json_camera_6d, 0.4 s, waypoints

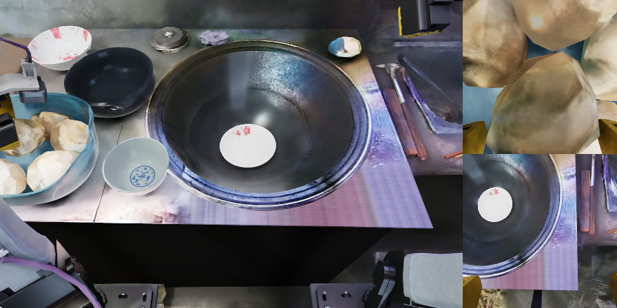R 271 -155 368, 0 10 100, 100 0 0, 93. L -421 -46 576, 10 63 77, 52 63 -58, 75. Camera 544, -1 -57 -82
{"right": {"position": [0.271, -0.155, 0.368], "rotation": [-0.004, -0.995, 0.096, 1.000, -0.004, -0.001], "gripper": 0.093}, "left": {"position": [-0.421, -0.046, 0.576], "rotation": [0.851, -0.456, 0.260, 0.515, 0.629, -0.582], "gripper": 0.075}}

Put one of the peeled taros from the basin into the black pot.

{"right": {"position": [0.271, -0.155, 0.368], "rotation": [-0.004, -0.995, 0.095, 1.000, -0.004, 0.000], "gripper": 0.093}, "left": {"position": [-0.410, -0.110, 0.515], "rotation": [0.866, -0.419, 0.274, 0.498, 0.775, -0.389], "gripper": 0.035}}
